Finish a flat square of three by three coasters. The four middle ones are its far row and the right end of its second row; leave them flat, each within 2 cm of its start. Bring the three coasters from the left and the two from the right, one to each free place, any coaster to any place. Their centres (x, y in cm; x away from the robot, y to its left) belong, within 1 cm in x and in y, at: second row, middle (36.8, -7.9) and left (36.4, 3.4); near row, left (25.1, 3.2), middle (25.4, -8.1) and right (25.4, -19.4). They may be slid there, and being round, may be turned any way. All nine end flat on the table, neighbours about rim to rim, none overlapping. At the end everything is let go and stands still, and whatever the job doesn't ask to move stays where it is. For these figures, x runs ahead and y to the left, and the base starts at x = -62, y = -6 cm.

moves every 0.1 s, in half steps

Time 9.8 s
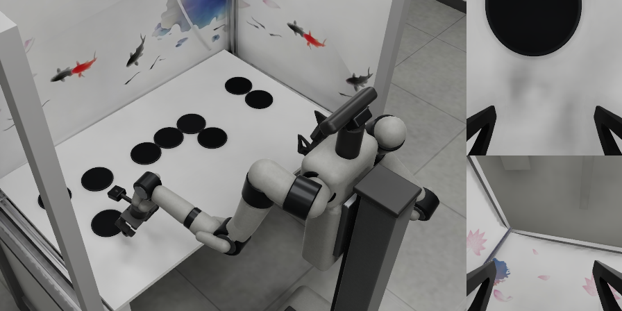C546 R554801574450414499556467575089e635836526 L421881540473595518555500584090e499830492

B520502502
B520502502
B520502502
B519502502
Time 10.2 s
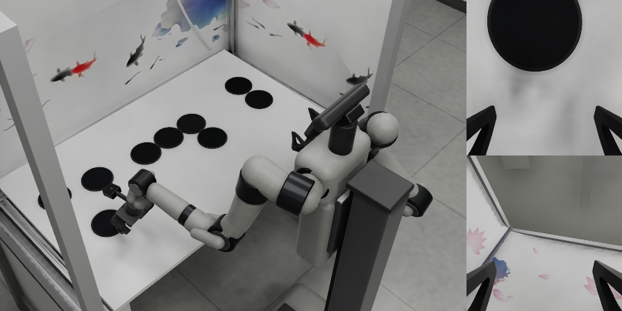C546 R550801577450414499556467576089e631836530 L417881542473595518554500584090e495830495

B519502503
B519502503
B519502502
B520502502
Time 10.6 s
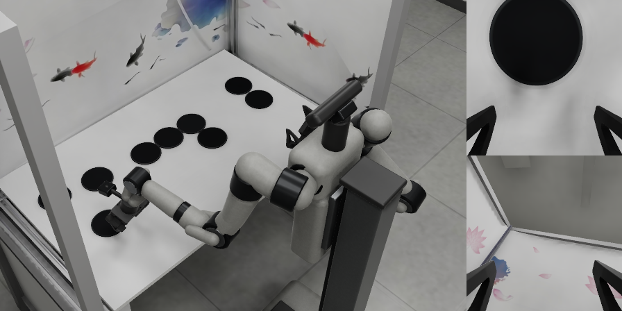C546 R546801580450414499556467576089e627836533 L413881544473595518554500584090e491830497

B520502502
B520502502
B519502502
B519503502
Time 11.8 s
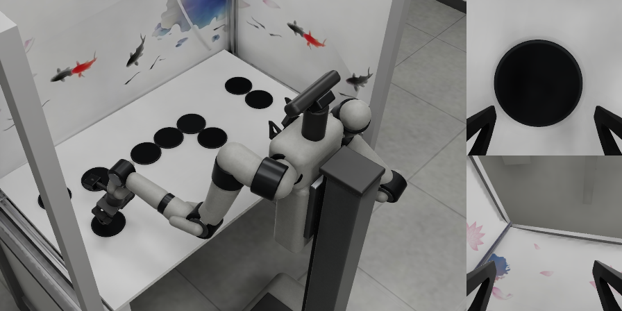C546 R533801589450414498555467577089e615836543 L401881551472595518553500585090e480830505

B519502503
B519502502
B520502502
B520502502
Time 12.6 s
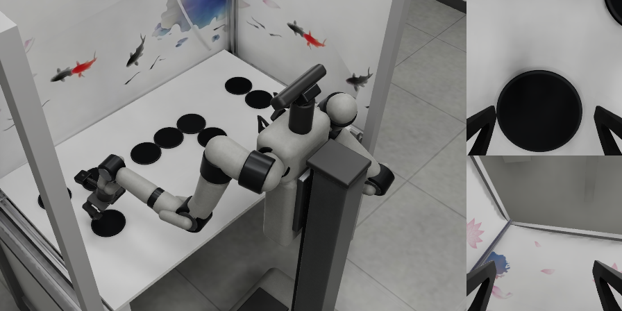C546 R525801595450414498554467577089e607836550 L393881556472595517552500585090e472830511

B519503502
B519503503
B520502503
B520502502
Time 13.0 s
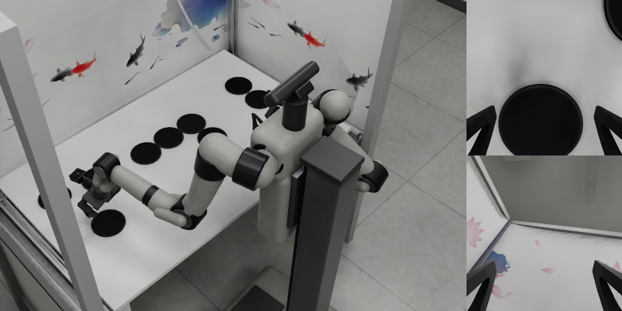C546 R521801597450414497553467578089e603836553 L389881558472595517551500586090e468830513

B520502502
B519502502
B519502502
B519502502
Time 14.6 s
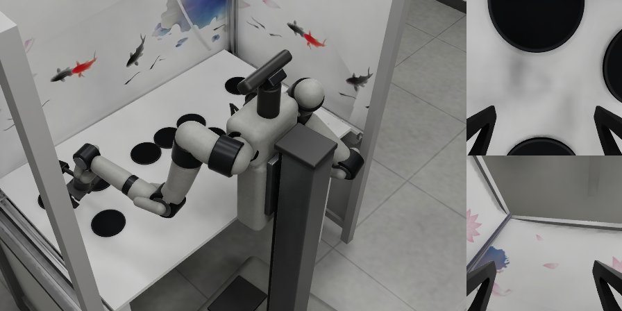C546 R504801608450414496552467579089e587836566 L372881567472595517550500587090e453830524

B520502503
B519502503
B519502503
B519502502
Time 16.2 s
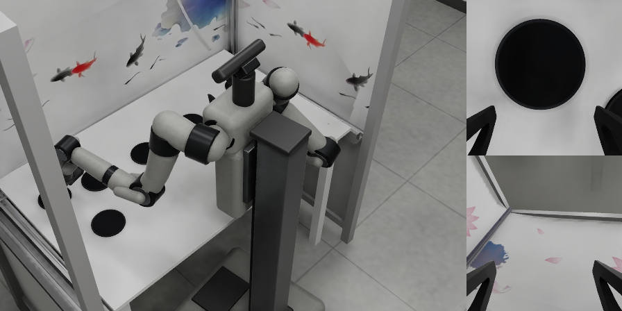C546 R486801620450414495550467580089e570836578 L356881575472595516548500588090e437830534

B520502502
B519502502
B519502503
B519502503
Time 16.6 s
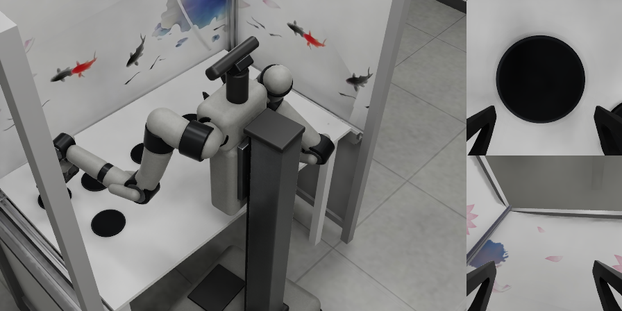C546 R482801622450414495550467580089e566836581 L352881578472595516548500588090e433830536

B520503502
B520503502
B520503502
B520502502
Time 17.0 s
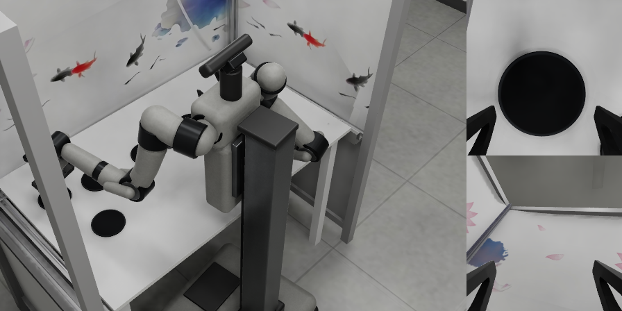C546 R477801625450414495550467580089e562836584 L347881579471595516547500588090e429830538

B519502502
B519502503
B519502503
B515502502
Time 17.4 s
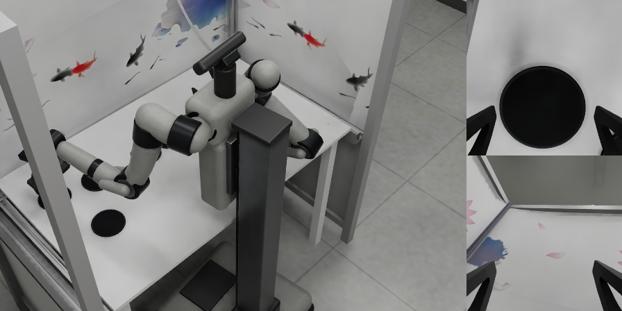C546 R473801627450414495549467580089e558836587 L343881581471595516547500588090e425830541

B510501501
B505501500
hold
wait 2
L484516505
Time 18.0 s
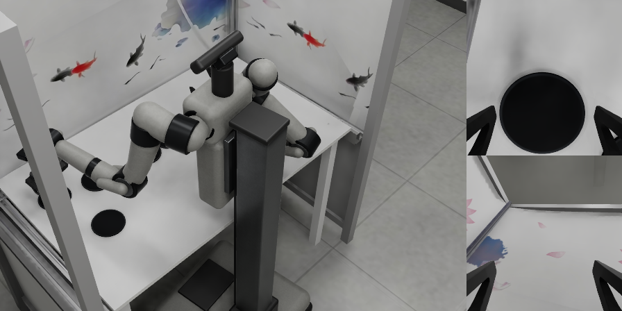C546 R472801628450414495549467580089e557836588 L342881582471595515547500588090e423829542

L469530512499500498500
L470526510498500497500
L478516514
L483516513
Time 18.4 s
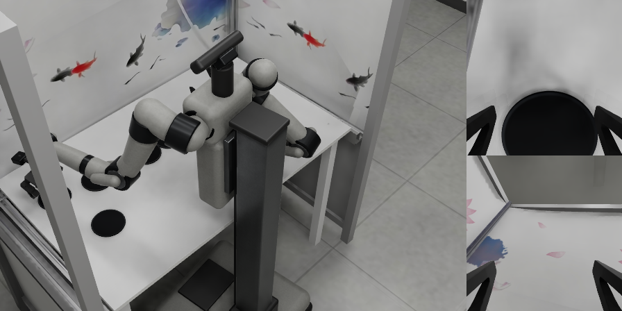C546 R472801628450414495549467580089e557836588 L336886583472595514546501589090e419824544

L490522510
L496518508
L499514508
L497510510
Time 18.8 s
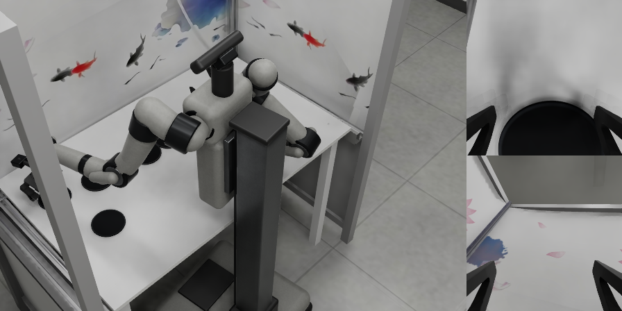C546 R472801628450414495549467580089e557836588 L335890583473595513546501589090e418822546

L500510507
L502510506
L502510506
L504510505
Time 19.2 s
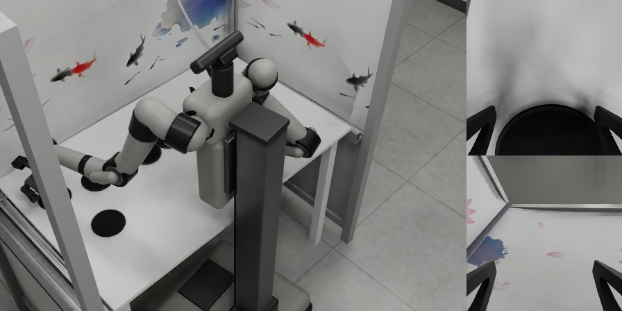C546 R472801628450414495549467580089e557836588 L335892583473595513546501589090e418822546

L502508506
L504506505
L505508504
L505504504
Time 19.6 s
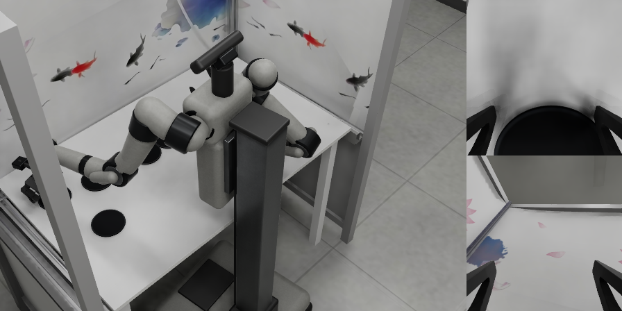C546 R472801628450414495549467580089e557836588 L335893583472595514546501589090e418822546

L504502505
L504504505
L504504505
L504502505
L502502503
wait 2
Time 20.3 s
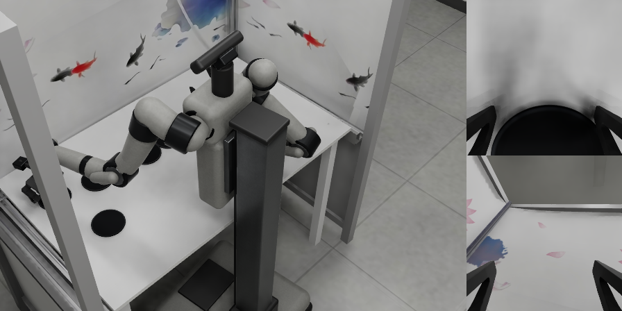C546 R472801628450414495549467580089e557836588 L336893583473595514546500589090e418822546

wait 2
L498494501
L498490501
L500490500
L503496498
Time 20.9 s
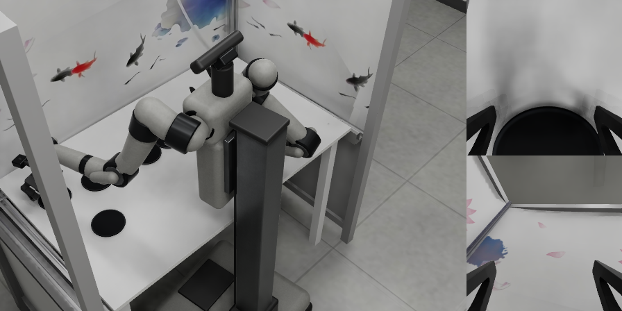C546 R472801628450414495549467580089e557836588 L335891584472595515546500589090e418822546

L503502498
L504504495
L502502496
hold
L503502498
hold
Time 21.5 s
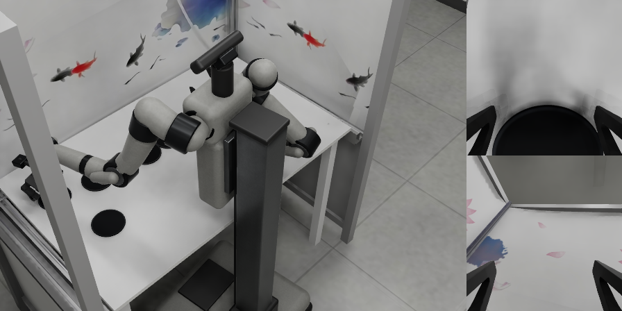C546 R472801628450414495549467580089e557836588 L335891584472595514546500589090e418823546

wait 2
L503508498
L505512496
L511514494
L515512493500498500500
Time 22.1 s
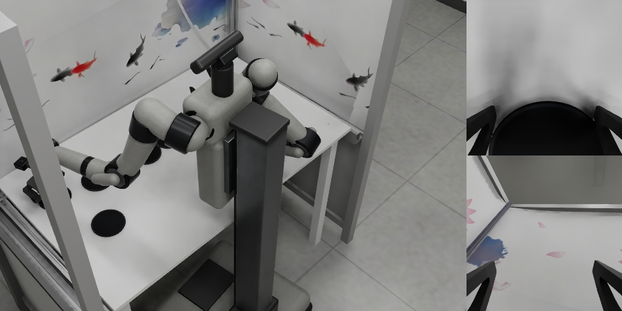C546 R472801628450414495549467580089e557836588 L337893583473595514546500589090e419824545

L523512490500498497500
L528516484499496496500
L537518479496494495500
L543518474496492495500
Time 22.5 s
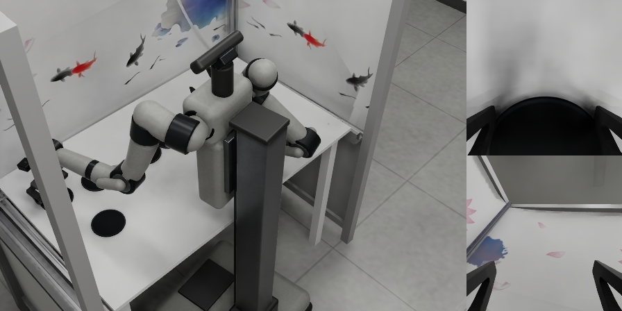C546 R472801628450414495549467580089e557836588 L341893582472595513545501589090e423829543

L549518475499492496500
L550518477500492497500
L552518475503492500500
L553518477502494503500
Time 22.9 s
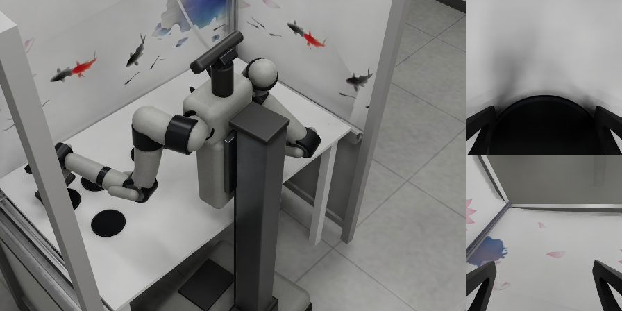C546 R472801628450414495549467580089e557836588 L347893578468594514541500591090e432836541

L550516477502496503500
L551516478501500502500
L549514478501506502500
L546512478501510502500
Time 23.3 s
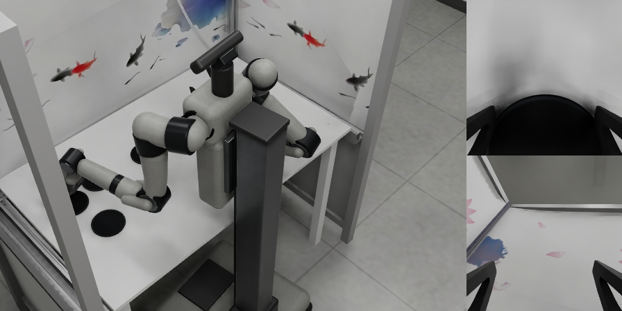C546 R472801628450414495549467580089e557836588 L355893576464592517542500591090e441841536

L540508477499510498500e534516469
L536504478499508498500e528512474
L519490488
L502480499
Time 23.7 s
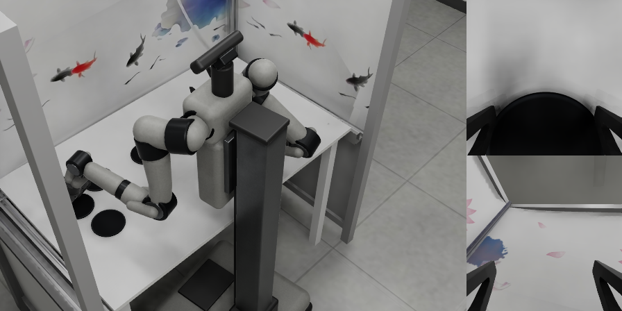C546 R472801628450414495549467580089e557836588 L360892573466592518546499589090e445843531

L485464507501500504500
L477456510506500511500
L480452507507500515500
L491458502507500515500
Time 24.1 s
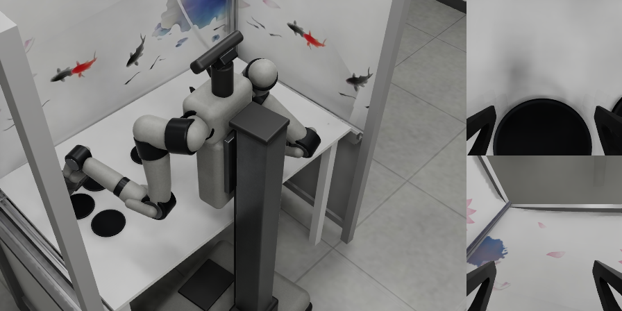C546 R472801628450414495549467580089e557836588 L358884576461590522547499588090e445843532

L495476496504498509500
L498498491
L496500495
L498498497
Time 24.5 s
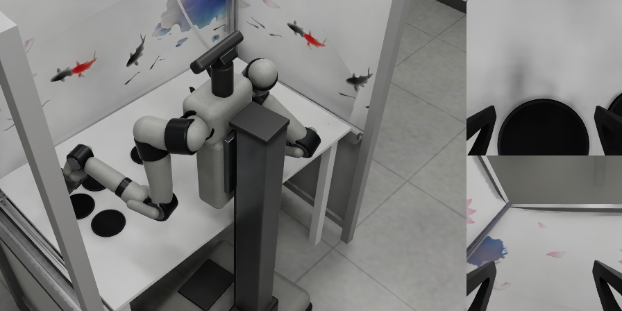C546 R472801628450414495549467580089e557836588 L358882575459588523547499588090e446843531

L496498495
L498500497
hold
hold
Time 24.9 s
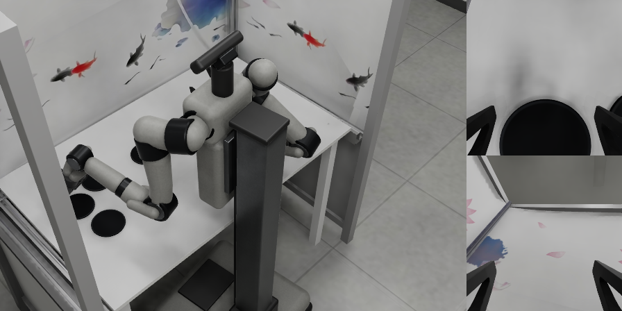C546 R472801628450414495549467580089e557836588 L357882575459588522546499589090e446844531

hold
L487496500502500509500
L476492501503500518500
L466486498506502528500
L459480499510502536500
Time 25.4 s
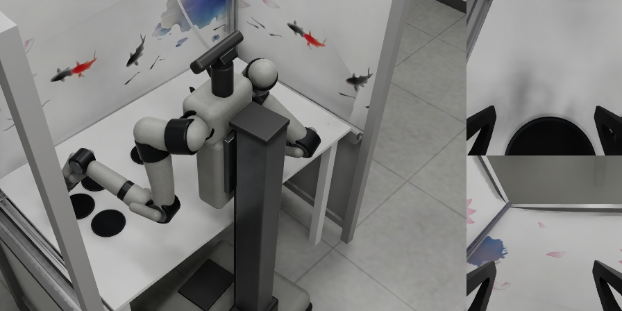C546 R472801628450414495549467580089e557836588 L352880576446580527547502589090e449844528

L456464498511504544500
L457456503512506549500
L467444503512508551500
L476438505513508550500
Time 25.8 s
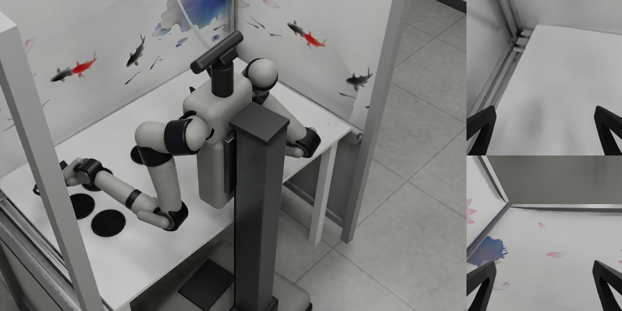C546 R472801628450414495549467580089e557836588 L343870576423554535547510588090e455845523

L492430509515512552500
L501426512515514552500
L519422511515514549500
L529420511514514547500
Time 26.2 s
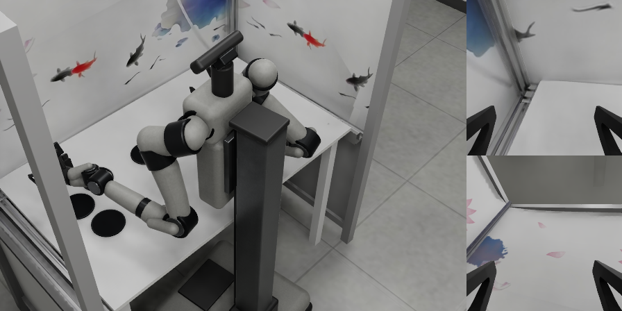C546 R472801628450414495549467580089e557836588 L343854578413518545548517586090e462846517

L544416512515518549500
L555416513516520548500
L570418509515520546500
L580416509516520548500
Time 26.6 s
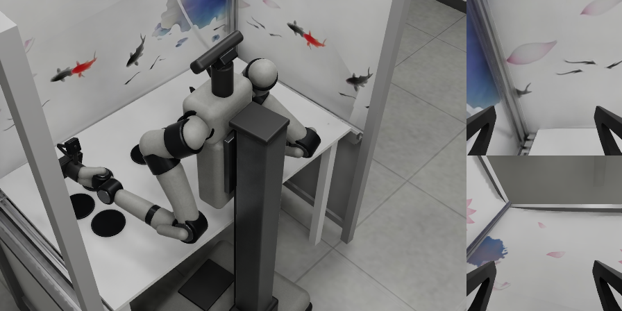C546 R472801628450414495549467580089e557836588 L355836580419481555551523583090e470845512

L595418505518522547500
L604422504517524545500
L614426498518526544500
L622430495518526544500
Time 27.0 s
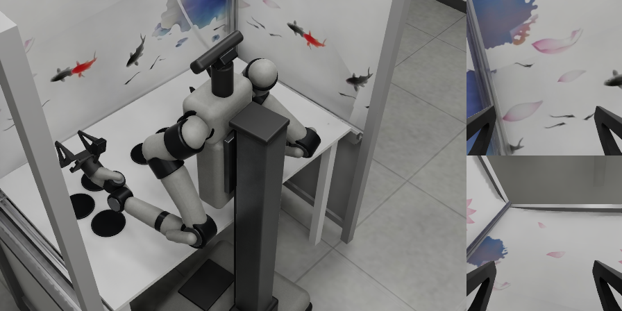C546 R472801628450414495549467580089e557836588 L376819578439449561555528579090e476843506

L632436485520526543500
L635440479522528541500
L639450471523528540500
L640454466524528537500
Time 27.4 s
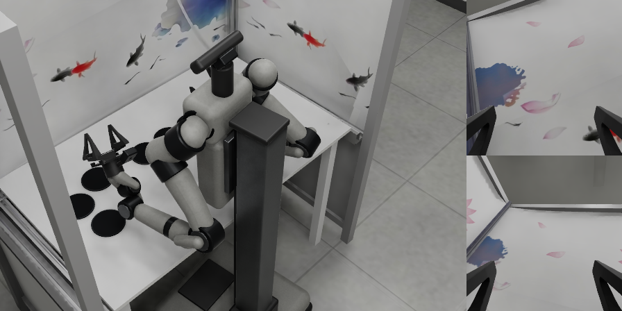C546 R472801628450414495549467580089e557836588 L402806572469424558559532574090e482840500

L622464465520526530500
L601474468517522525500
L572484475512516519500
L555488483508512514500
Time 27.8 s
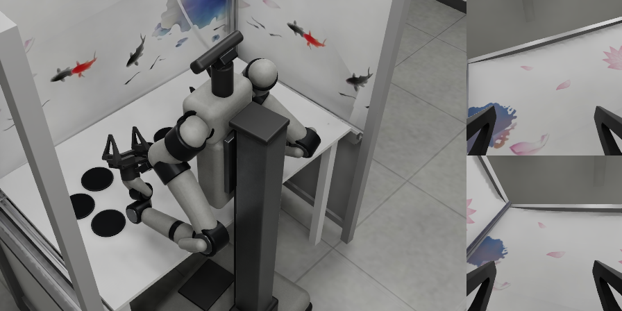C546 R472801628450414495549467580089e557836588 L420801566489414550563533570090e484838496

L530492492503508508500
L513496500
L504500505
L504500505
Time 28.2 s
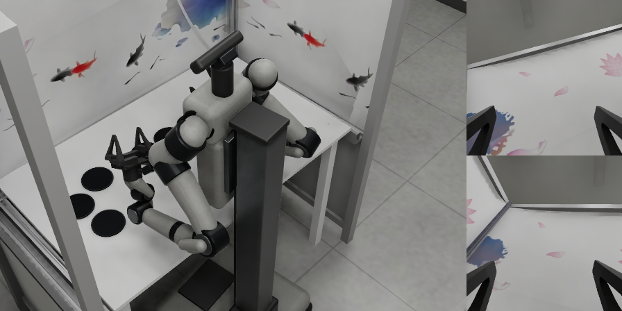C546 R472801628450414495549467580089e557836588 L422801565491414550564534569090e485837495

L504498505
L502500503
L502500503
hold
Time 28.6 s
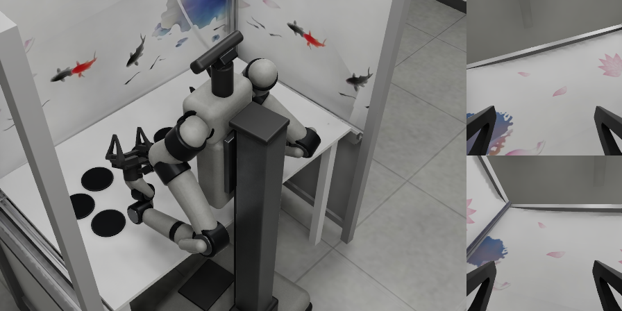C546 R472801628450414495549467580089e556836588 L423801565492414550564534569090e485837495

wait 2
B501505506
B500509512
B500513516
B499516518
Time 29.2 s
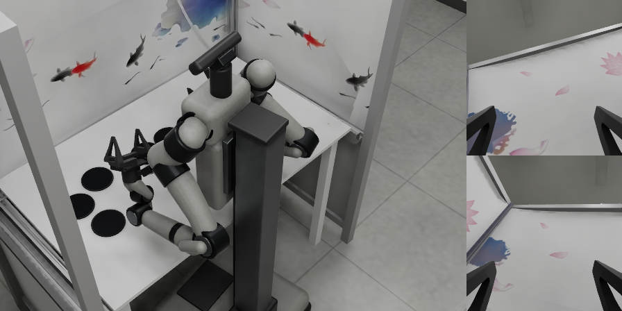C546 R469801626450414494548467581089e555836588 L421801562491414550563534570090e485837493

B498516519
B497517519
B497516519
B497516519
